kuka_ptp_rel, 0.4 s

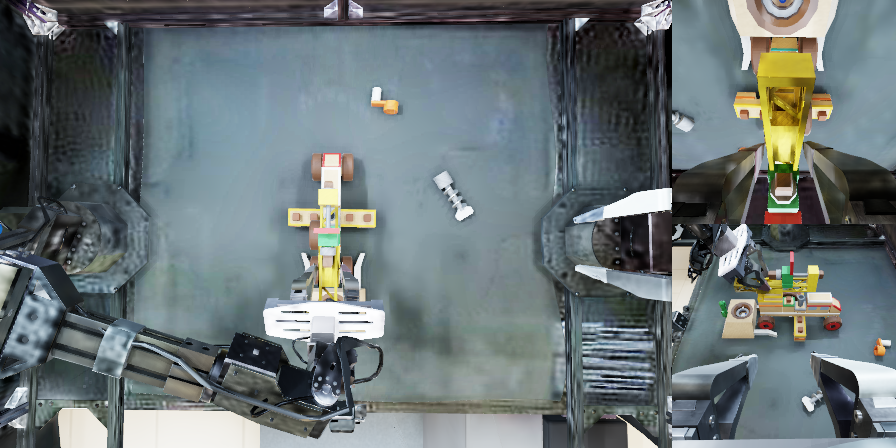R joints -1 -62 40 0 58 0, -3 -261 320, -1 80 -60, 100 0 0, 43. L joints -19 24 -14 28 91 66, -47 23 155, 50 0 -86, -1 100 -1, 31. Camera -1 1 700, 4 2 -100, 1 -100 -2

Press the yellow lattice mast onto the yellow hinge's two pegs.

R: PTP_REL {A1 0.18, A2 -0.16, A3 0.20, A4 -0.18, A5 -0.29, A6 0.15}
R: GRIP(43.6)
L: PTP_REL {A1 -0.04, A2 -0.12, A3 1.02, A4 -0.59, A5 -1.19, A6 -0.21}
L: GRIP(0.4)
